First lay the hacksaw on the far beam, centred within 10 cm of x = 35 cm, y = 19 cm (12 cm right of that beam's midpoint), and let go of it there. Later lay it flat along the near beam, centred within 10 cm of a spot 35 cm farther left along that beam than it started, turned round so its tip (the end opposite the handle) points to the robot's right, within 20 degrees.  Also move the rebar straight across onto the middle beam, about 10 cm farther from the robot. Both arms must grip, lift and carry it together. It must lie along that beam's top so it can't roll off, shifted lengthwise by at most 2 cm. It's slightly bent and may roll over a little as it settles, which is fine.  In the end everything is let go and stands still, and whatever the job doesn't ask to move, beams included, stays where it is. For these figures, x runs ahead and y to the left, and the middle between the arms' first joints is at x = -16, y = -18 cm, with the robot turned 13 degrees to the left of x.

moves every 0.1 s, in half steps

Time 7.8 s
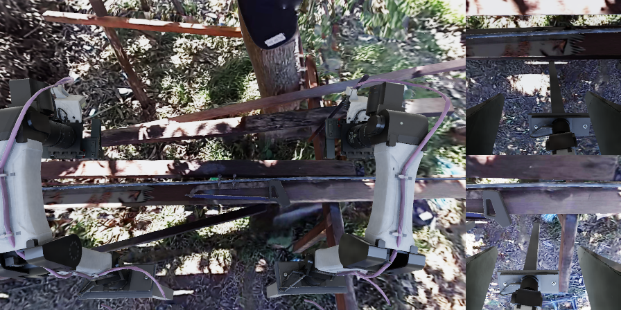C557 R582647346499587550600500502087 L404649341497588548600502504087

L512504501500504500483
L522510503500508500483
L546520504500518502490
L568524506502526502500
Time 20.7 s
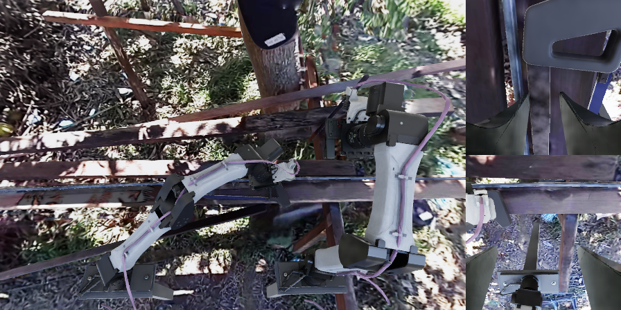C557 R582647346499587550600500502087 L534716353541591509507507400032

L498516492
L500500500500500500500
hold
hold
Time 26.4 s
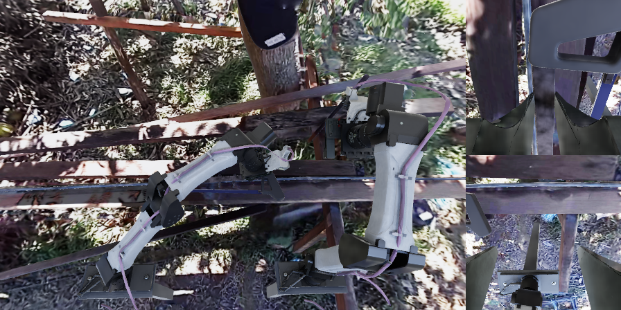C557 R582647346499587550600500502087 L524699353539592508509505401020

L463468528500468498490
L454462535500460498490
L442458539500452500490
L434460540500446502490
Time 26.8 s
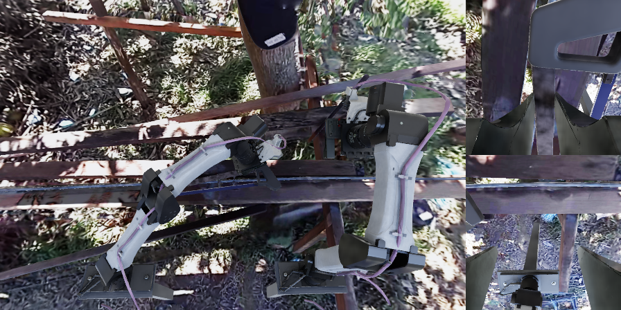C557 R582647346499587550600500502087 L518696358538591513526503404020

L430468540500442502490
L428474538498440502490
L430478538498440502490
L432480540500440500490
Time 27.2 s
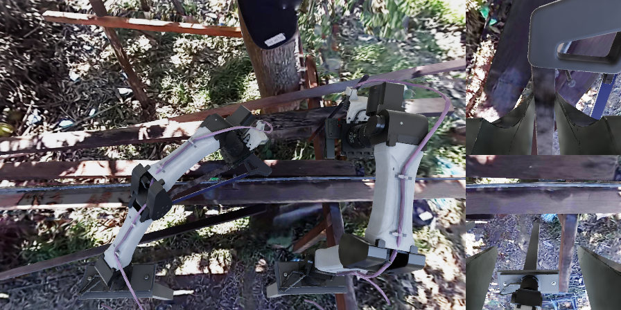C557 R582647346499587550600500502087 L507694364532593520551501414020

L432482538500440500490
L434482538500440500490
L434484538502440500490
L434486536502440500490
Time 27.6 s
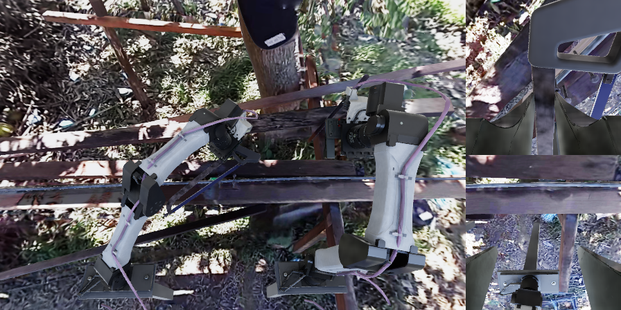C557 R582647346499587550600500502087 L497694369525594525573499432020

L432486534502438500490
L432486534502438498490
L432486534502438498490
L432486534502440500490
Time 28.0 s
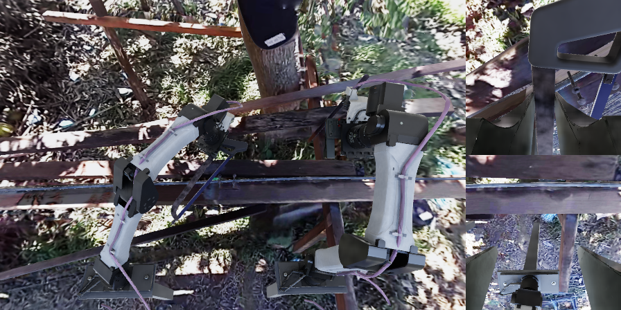C557 R582647346499587550600500502087 L488694374519594528589496455020

L434488534504440500490
L432490532502440500490
L431492530502440500490
L429492530504438500490
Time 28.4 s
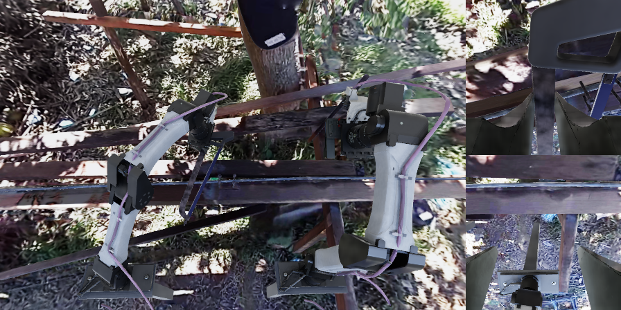C557 R582647346499587550600500502087 L478695379512595530598494481020

L427494528502438500490
L429494528504438500490
L429492530504438500490
L429494528504440500490
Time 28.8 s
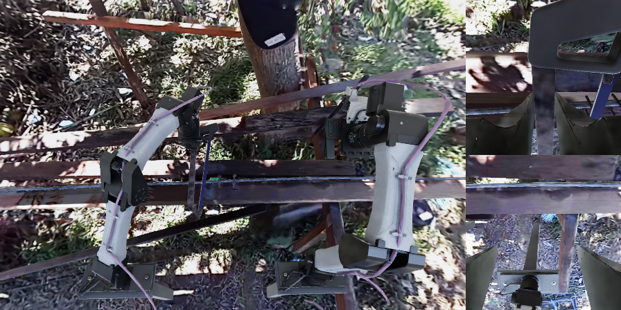C557 R582647346499587550600500502087 L468696383505595531599492509020

L429496528504440500490
L429500526504440502490
L427502526504438502490
L427504526502438502490
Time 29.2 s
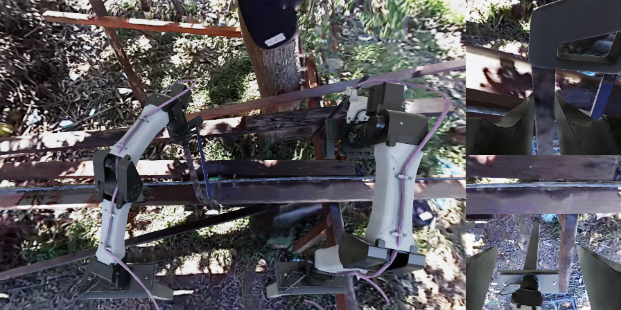C557 R582647346499587550600500502087 L459696387499595531593489536020

L425506526502438502490
L425508528502440502490
L426512532504440504490
L426516532504440504490
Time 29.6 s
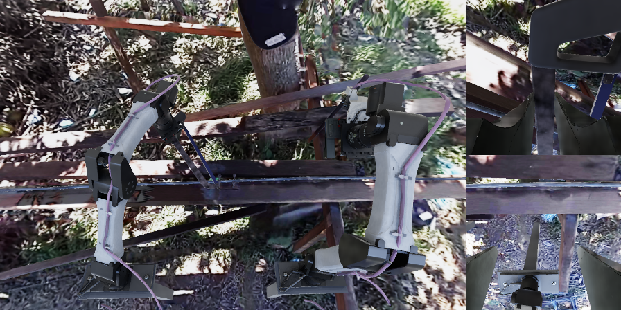C557 R582647346499587550600500502087 L448696390493595529578487561020

L426518536504438504490
L426522536502438504490
L424528536502438504490
L422532536502438506490
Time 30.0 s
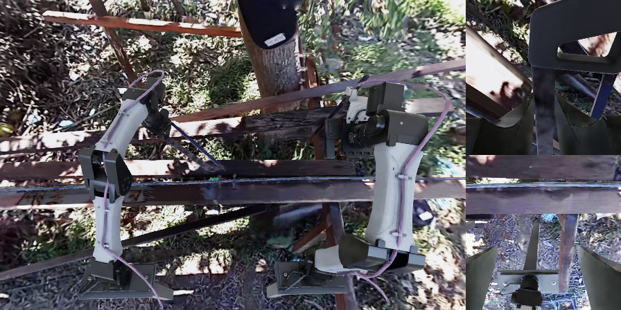C557 R582647346499587550600500502087 L439697394487595527558485580020

L420534534502440506490
L420532534504440506490
L418530532504440506490
L416528531502438508490
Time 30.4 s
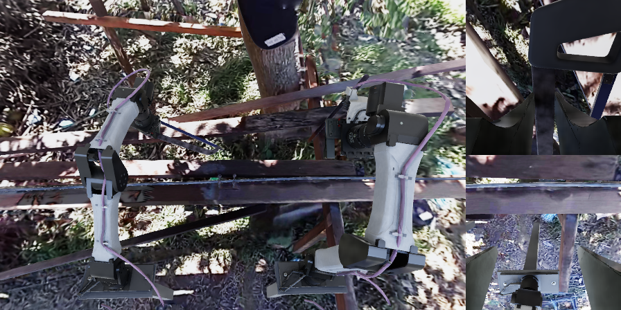C557 R582647346499587550600500502087 L428699397483596523533483593020

L416530531502440508490
L416534531504440508490
L424538530505446510490
L431540526503452510490
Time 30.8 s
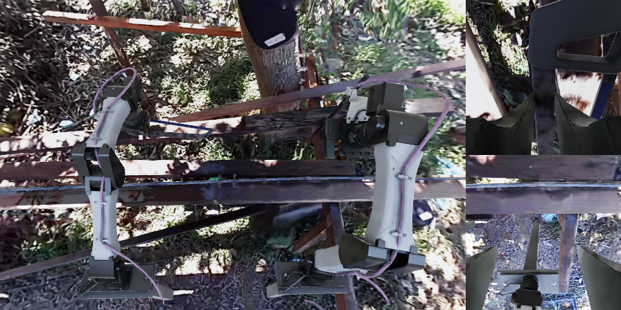C557 R582647346499587550600500502087 L418702401479596520507481598020

L447536521501464512490
L457536518501472512490
L461536518501476512490
L461534518501480512490
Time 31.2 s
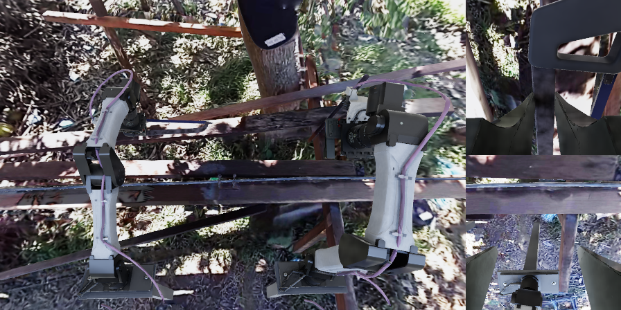C557 R582647346499587550600500502087 L415705403477596518496481598020

L463530516501484512490
L465530516499486512490
L469530518501488514490
L471534516499488514490
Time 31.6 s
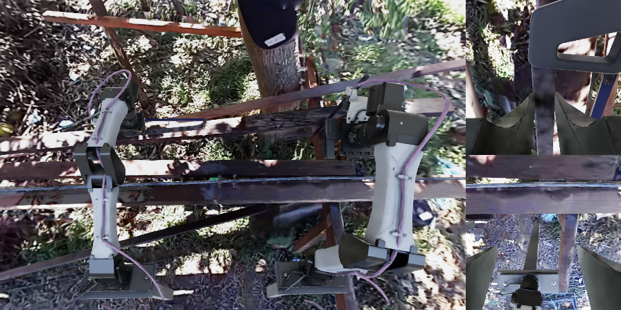C557 R582647346499587550600500502087 L413706405477596517492480598020

L473534511499490514490
L473536511499492514490
L475534511499492514490
L474534505497492512490
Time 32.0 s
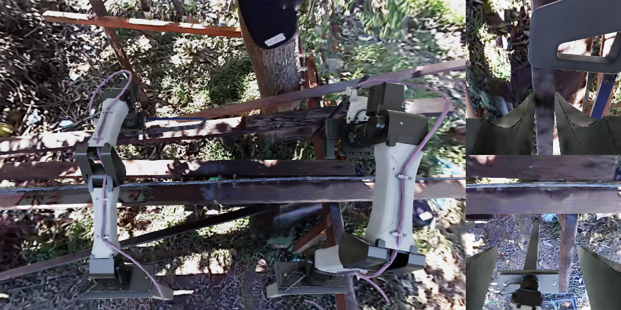C557 R582647346499587550600500502087 L413707406477595519491479597020

L474534501495492512490
L474534501495494512490
L474532503495494514490
L476532501495494514490
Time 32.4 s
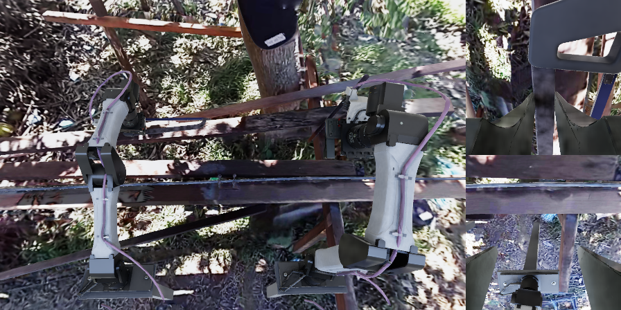C557 R582647346499587550600500502087 L413708406477596518491479597020

L476530503495494512490
L476526503497494514490
L476526503497494514490
L476524501497494514490
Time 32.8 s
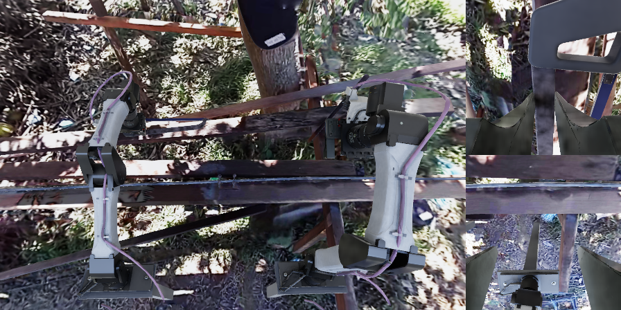C557 R582647346499587550600500502087 L413708406477596518491480597020

L476524501497494514490
L476526501497494514490
L476524501497494514490
L476526501497494514490
L476526499495494512490
L476526499495494512490
L476526499495494514490
L476524501497494514490
L476524501497494514490
L476526499495494514490
L476526499495494512490
L476524501497494512490
L476524501497494514490
L476526499495494514490
L476526499495494514490
L476526499497494514490
L472530500495492514490
L470536498493492516490
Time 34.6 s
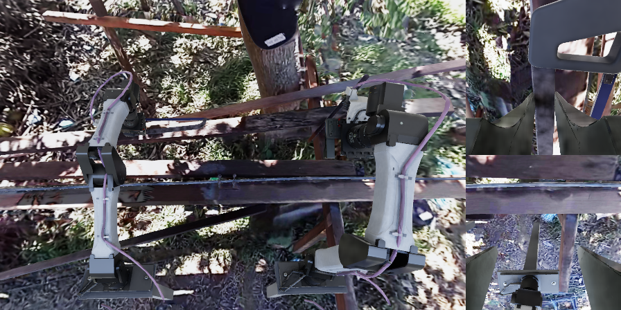C557 R582647346499587550600500502087 L413709407476595518491479597020

L468538496493492516490
L466542496491492519490
L464548494491490519490
L464552494489490519490
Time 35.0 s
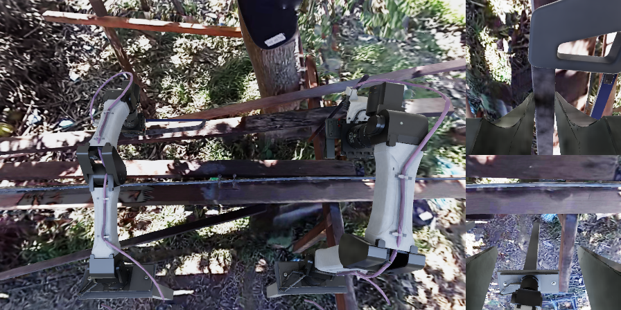C557 R582647346499587550600500502087 L412710407475595517490480597020

L462552494489490519490
L462552494489490519490
L462548494491492519490
L464540496493492518490
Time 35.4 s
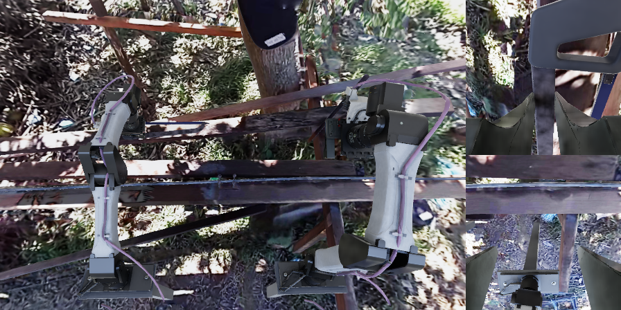C557 R582647346499587550600500502087 L410713406473595515490482598020

L466540496493492518490
L468546494491492517490
L470552494491492515490
L472556494489492515490
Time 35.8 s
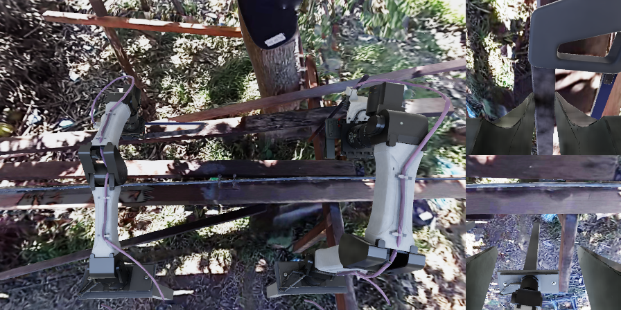C557 R582647346499587550600500502087 L409715406472595514489483598020

L472552494491494515490
L472550496491494515490
L472544496493494514490
L472544496493494514490
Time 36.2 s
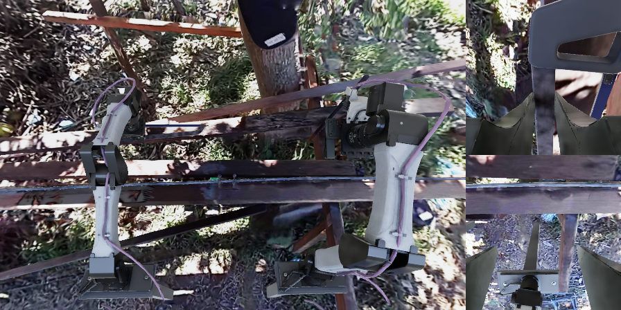C557 R582647346499587550600500502087 L409717406472595512489484598020

L472548496491494515490
L472552492489494515490
L472550494491494515490
L472546494491494515490
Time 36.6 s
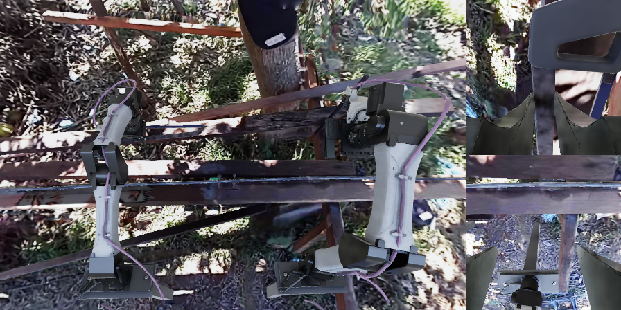C557 R582647346499587550600500502087 L409719406472595511489485598020

L472552494491494515490
L500500500500500500490
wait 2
L496502500
L496502500500498502518
L496502500500498502518
R496506502498504500460 L496496500502498502515
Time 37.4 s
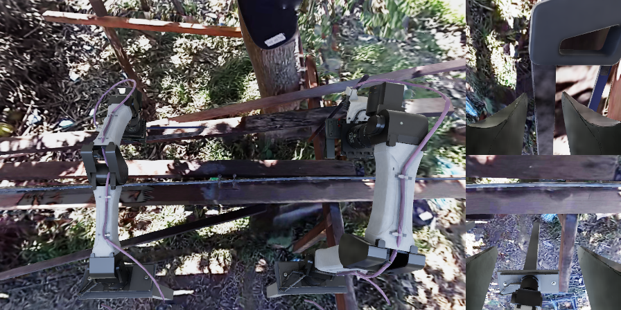C557 R582647346499587550600500502078 L410719406474596512489485598037

R490512503498508502460 L492490498
R478528505494520506469 L490474495502498506500
R468540508492530508490 L489466491502498506500
R458548508490542509495 L479462479498498506500
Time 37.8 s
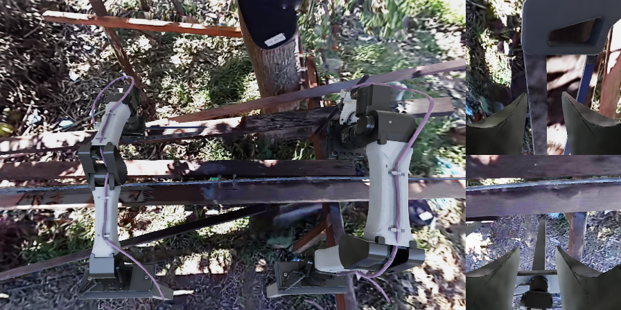C557 R578653348500589546600503495038 L410714407474595516489480597037

R454552510491550511500 L468460466494500506500
R454556510491556511500 L449474449488500505500
R457558512489560511500 L434488435482502505500
R472542509492548508500 L447504445482502505500
